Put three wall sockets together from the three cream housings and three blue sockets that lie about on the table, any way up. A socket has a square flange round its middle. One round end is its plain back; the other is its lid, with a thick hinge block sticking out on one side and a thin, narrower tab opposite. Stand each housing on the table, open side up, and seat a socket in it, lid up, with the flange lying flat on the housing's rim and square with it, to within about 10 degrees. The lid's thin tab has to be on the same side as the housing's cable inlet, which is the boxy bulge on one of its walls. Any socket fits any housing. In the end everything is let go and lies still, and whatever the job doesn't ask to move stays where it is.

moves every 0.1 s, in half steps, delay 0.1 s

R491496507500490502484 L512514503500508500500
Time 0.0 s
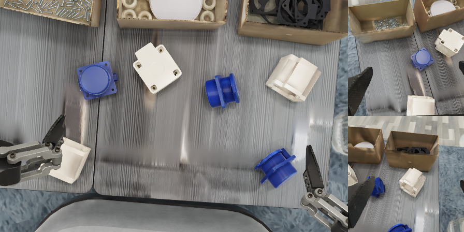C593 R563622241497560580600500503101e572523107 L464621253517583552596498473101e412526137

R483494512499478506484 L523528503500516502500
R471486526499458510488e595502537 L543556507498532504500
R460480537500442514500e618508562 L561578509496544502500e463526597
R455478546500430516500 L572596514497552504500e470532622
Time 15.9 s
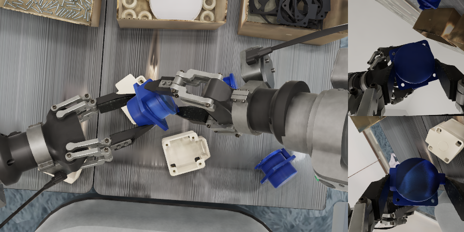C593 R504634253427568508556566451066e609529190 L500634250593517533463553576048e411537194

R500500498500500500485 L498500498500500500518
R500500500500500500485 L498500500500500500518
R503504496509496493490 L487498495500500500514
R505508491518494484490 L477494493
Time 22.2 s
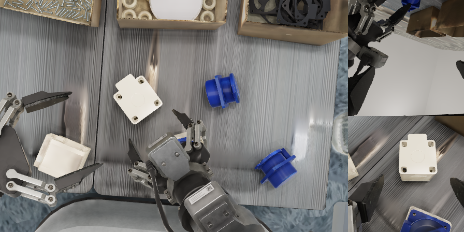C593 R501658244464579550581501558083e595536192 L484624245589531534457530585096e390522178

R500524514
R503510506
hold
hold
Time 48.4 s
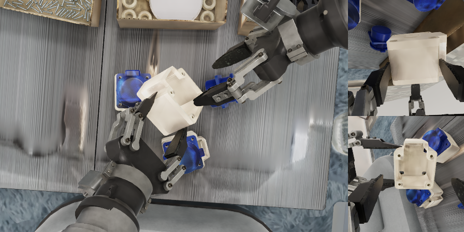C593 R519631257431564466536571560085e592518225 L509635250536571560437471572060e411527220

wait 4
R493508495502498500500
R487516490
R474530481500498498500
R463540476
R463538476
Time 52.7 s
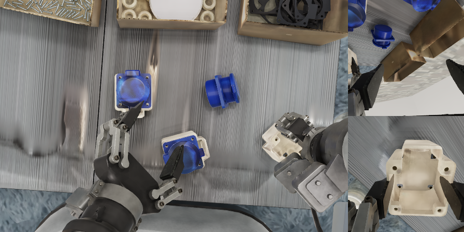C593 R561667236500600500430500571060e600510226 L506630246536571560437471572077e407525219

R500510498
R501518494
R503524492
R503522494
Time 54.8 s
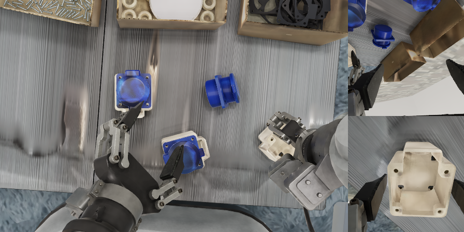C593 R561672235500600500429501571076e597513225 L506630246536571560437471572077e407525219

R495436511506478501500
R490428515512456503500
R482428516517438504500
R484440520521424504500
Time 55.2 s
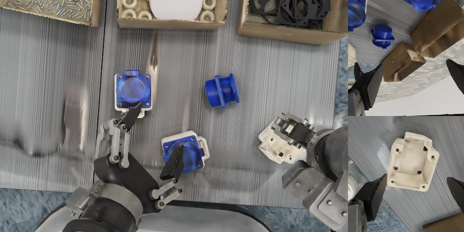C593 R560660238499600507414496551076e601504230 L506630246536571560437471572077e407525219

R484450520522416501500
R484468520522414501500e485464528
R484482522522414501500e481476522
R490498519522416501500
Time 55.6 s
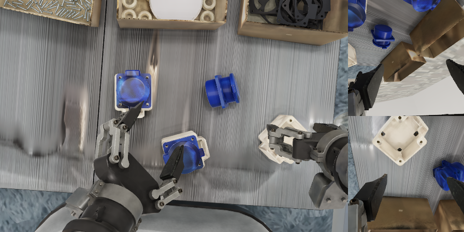C593 R556651243490598519401490498076e600494236 L506630246536571560437471572077e407525219

R488506522524416501500
R495510527524416501500
R495512529524414501500
R498512532526414499500e473508507
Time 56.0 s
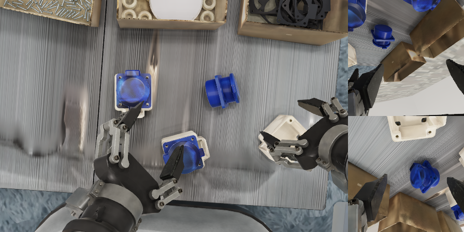C593 R551652247471592524427494432076e590493242 L506630246536571560437471572077e407525219

R498512530526414499500e484514502
R497514529524418501500
R494514531524416501500
R494516531524422499500e483522496
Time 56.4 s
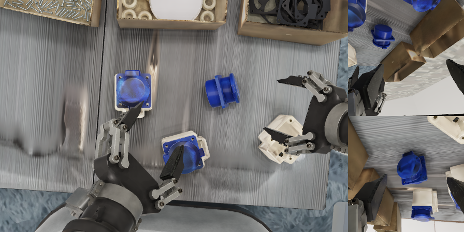C593 R548654251455588516483510402076e584496243 L506630246536571560437471572077e407525219

R496518533524430499500e499526488
R493520529516452500500
R487520526512468501500
R490518513506484499500e514522482
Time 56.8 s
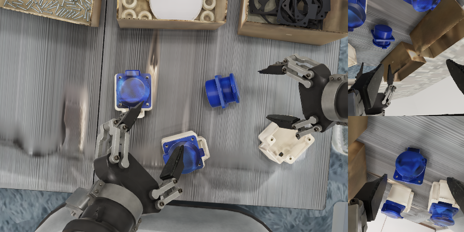C593 R546657255450586507524522405076e581500242 L506630246536571560437471572077e407525219

R497516506e532518480
R497506510
R495500509
R501500506
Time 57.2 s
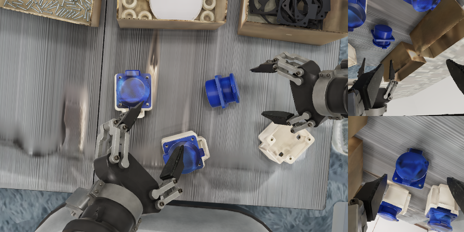C593 R544660256449586505531524408076e583504239 L506630246536571560437471572077e407525219

R502500504
R502500504
R502500504
R502500504
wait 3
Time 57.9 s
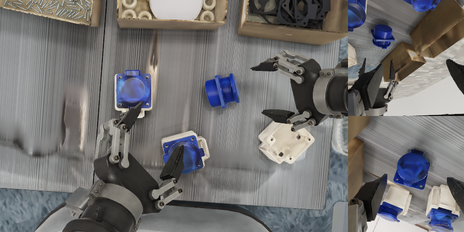C593 R544660257449586506531524408076e583504239 L506630246536571560437471572077e407525219

hold
R494508501
R488518501500500502500
R474532501e503542471
R466542502500502504500e502554464
R469540508
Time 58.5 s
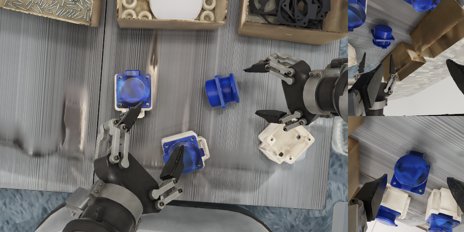C593 R541665257449586505531524408076e583509236 L506630246536571560437471572077e407525219

R474536505
R483522506
R488512503e506520481
R496506502500500500462e516512484
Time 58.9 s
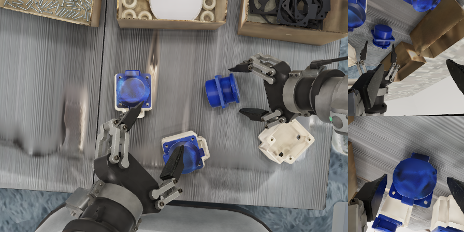C593 R537670257448585506530525408076e580517232 L506630246536571560437471572077e407525219

R497502504500502502462
R496500502500500502471
R500500500500500500486
R500490498500500500486
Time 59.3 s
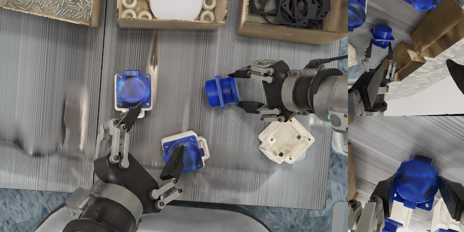C593 R536671258447585506530525408053e582518230 L506630246536571560437471572077e407525219

R500482498500500500486
R500466498492510503490
R502458496485520508490e553468502
R503454494471538513490e567476486
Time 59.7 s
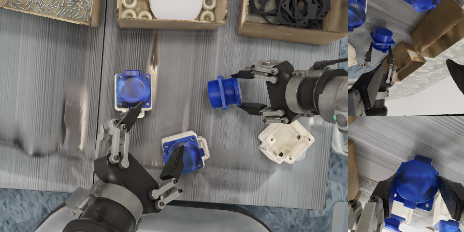C593 R537668257448585506527523406053e585515231 L506630246536571560437471572077e407525219

R503454494460554517490
R502456496456560519490
R505460495454564522490
R509464491450566522490
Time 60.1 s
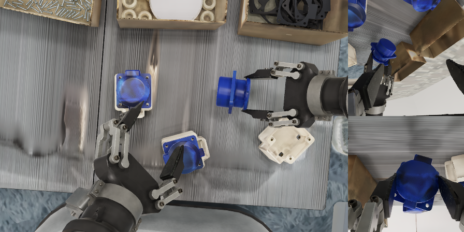C593 R539659255440580503491497400053e597511228 L506630246536571560437471572077e407525219

R510464487450566522490
R509466489451564524490
R509470487449562526490
R511478489449558530490
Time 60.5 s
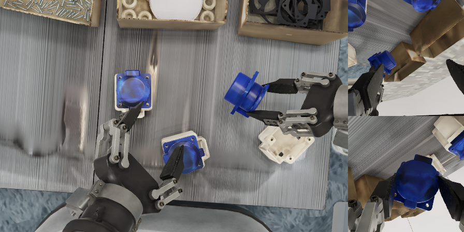C593 R541651252429570507447453429053e607512218 L506630246536571560437471572077e407525219

R515482492450558534490
R521488491450558534490
R523488491448556534490
R521490489448556534490
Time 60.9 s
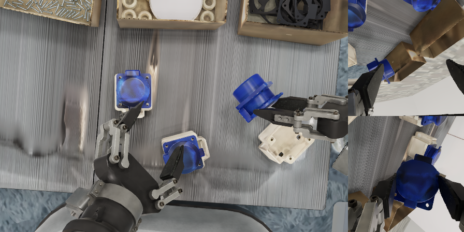C593 R543646250417553515444419479053e609519209 L506630246536571560437471572077e407525219

R519490492450556534490
R517490488452558536490
R517492488452558536490
R518494484456560539490
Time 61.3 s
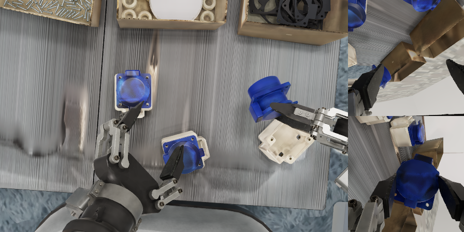C593 R546643249415539534471410532053e608526198 L506630246536571560437471572077e407525219

R516496486460562539490
R516500480461564541490
R512496480463566541490
R508496479463564541490
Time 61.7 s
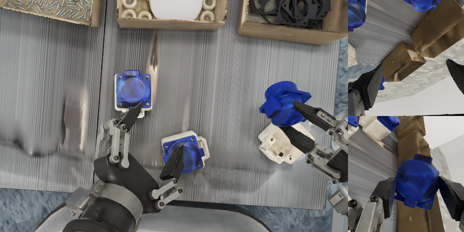C593 R551642247428530562519422560053e609530185 L506630246536571560437471572077e407525219

R504492479463564545490
R504494481465566542490
R502496480467566540490
R502498482468568538490
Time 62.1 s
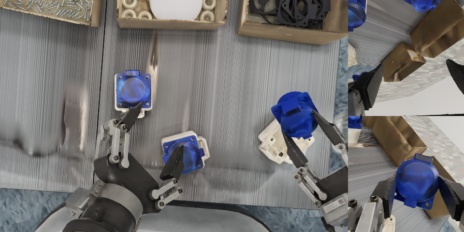C593 R555641245452531582563447557053e611531173 L506630246536571560437471572077e407525219

R500500482470572536490e488508431
R498504482472574534490e478512430
R500504484472576532490
R500504486471574530490
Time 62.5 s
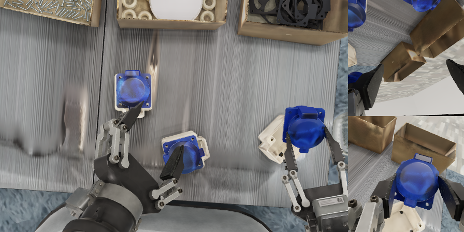C593 R559643242490543590595476522053e609532160 L506630246536571560437471572077e407525219

R501504488474574531490
R499506490475568529490e451524460
R499508494479562525490e447524464
R504504498490536513490
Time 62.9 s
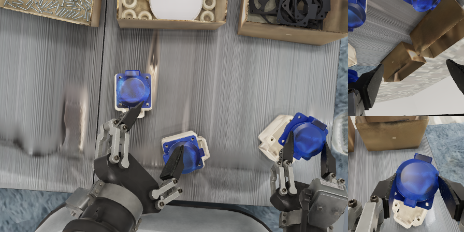C593 R560646239525562574596495472053e601536153 L506630246536571560437471572077e407525219

R497498504498508504490
hold
hold
hold
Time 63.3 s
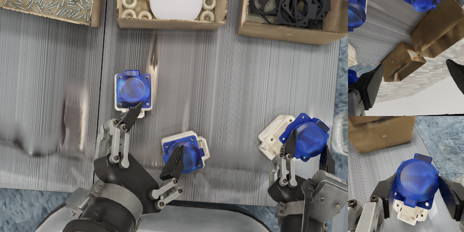C593 R561646238532567567591499458053e597538151 L506630246536571560437471572077e407525219

hold
R500510496495510505490
R501520494491520507490
R498518500497514504490
R500514504
R504510502
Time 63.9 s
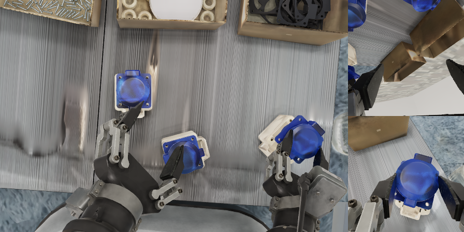C593 R561649237535571561587500450053e594540151 L506630246536571560437471572077e407525219

R502502502
hold
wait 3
R500504500496498500490
R500506498492498501490
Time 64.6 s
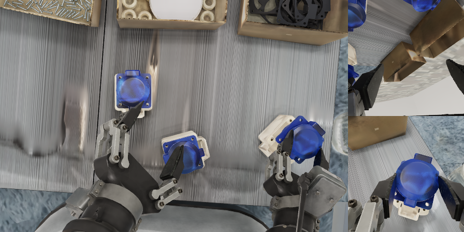C593 R561650237535571561587499450053e594540152 L506630246536571560437471572077e407525219

R500510498494498503490
R498512500496500502490
R502512498
R500508500
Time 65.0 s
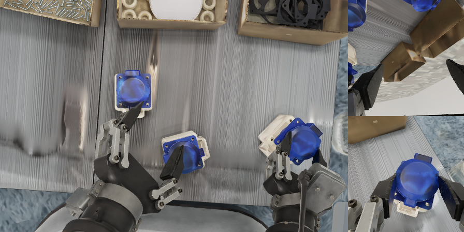C593 R561652237534574558587499451053e594540152 L506630246536571560437471572077e407525219

R498506500
hold
hold
hold
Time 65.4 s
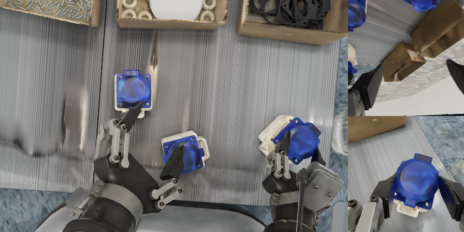C593 R561653237534574558587499451053e594540152 L506630246536571560437471572077e407525219

hold
R500502500500500500507
hold
R500504500
R500508500
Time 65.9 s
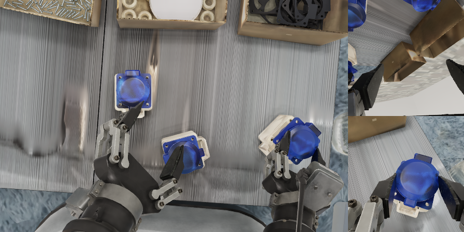C593 R561653237534574558587499451053e593540153 L506630246536571560437471572077e407525219

R500514500
R502520498
R502522498
R502524498
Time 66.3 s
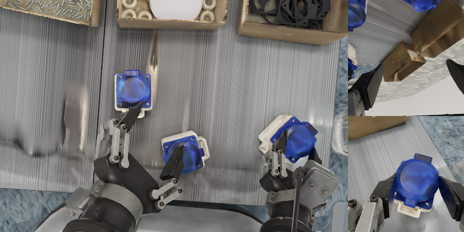C593 R561656237534574558587499451053e592541153 L506630246536571560437471572077e407525219

R502518500
R504512500
R502506500500498500517
R500502500500498500517
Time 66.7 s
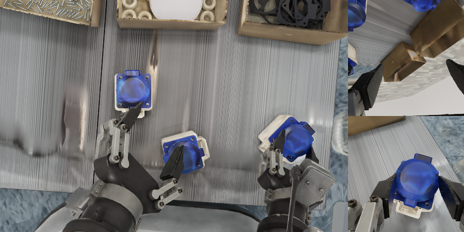C593 R561659237534574558587499451054e590542154 L506630246536571560437471572077e407525219

R502502498500500500513e495500491
R502502498e495500491
R501502494
hold
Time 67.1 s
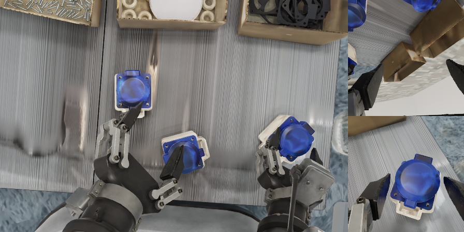C593 R561659237534574559587499451069e590542153 L506630246536571560437471572077e407525219

hold
hold
hold
hold
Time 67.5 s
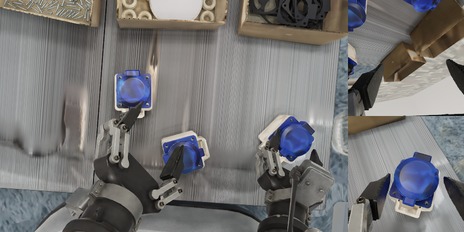C593 R561660237534574558587499451069e590542153 L506630246536571560437471572077e407524219

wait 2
R495492495 L489488495
R492484487 L477476493
R487464473 L454456485
R480446466 L437438479
R474434467 L433436476
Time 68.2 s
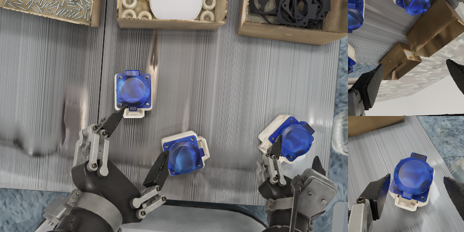C593 R560654233534574558587498451069e592540150 L499624244536571560437471572077e401520218

R476430471 L441438477
R482446480 L462454484
R486464488e507490477 L479472490
R493482495e500494484 L496486497
